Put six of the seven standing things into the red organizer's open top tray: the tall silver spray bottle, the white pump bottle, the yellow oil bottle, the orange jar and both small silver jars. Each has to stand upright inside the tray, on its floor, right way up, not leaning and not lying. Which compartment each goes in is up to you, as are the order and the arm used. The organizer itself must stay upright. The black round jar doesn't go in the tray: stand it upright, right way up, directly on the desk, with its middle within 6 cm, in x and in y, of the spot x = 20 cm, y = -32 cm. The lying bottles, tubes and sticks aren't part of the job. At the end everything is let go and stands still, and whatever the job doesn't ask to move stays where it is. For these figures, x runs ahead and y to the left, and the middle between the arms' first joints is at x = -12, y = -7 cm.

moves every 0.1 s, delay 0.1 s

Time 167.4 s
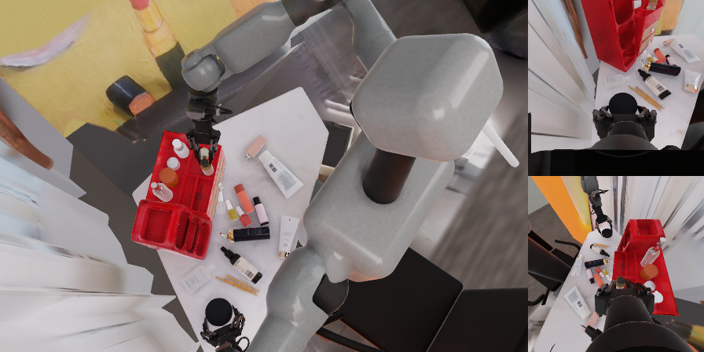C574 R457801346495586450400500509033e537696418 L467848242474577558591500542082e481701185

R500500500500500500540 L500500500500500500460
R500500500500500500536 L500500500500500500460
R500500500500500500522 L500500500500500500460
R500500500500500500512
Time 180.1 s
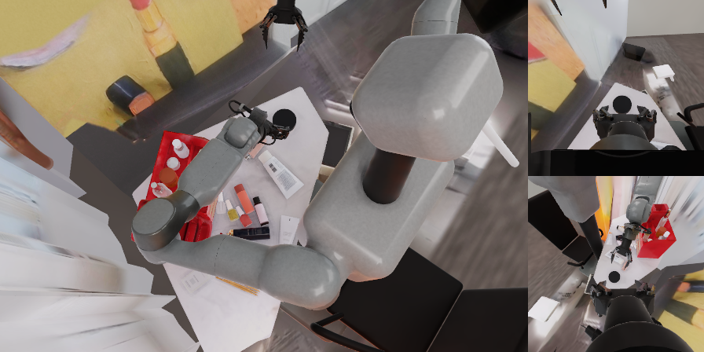C574 R513774425496586450400500508088e589670424 L512823392537577553582500443089e444732283

hold
hold
hold
hold
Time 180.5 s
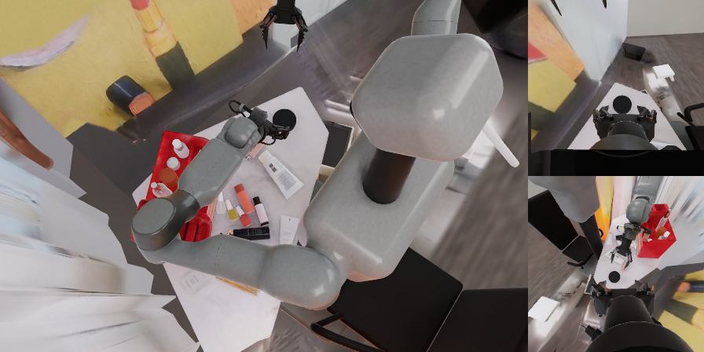C574 R513774425496586450400500508088e589670424 L512823392537577553582500443089e444732283

hold
hold
hold
hold
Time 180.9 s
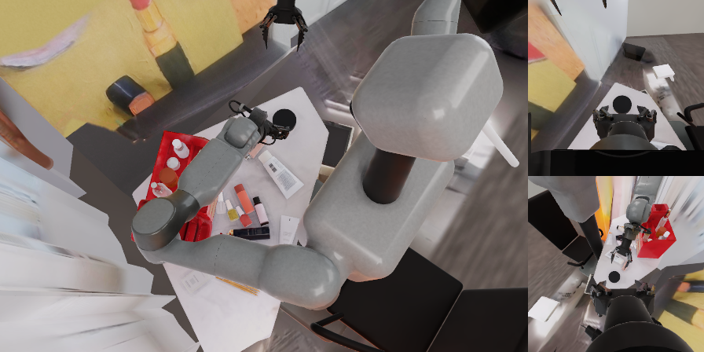C574 R513774425496586450400500508088e589670424 L512823392537577553582500443089e444732283

hold
hold
hold
hold
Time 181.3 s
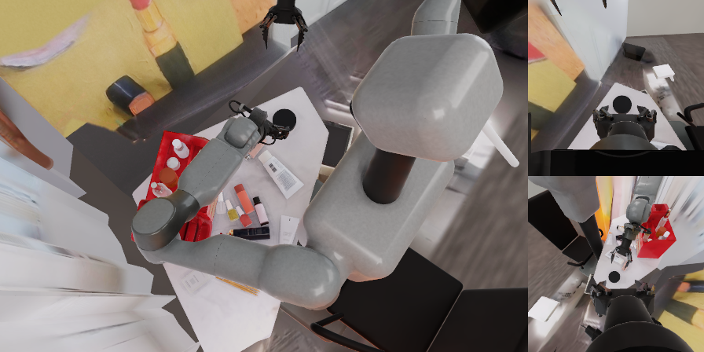C574 R513774425496586450400500508088e589670424 L512823392537577553582500443089e444732283

done
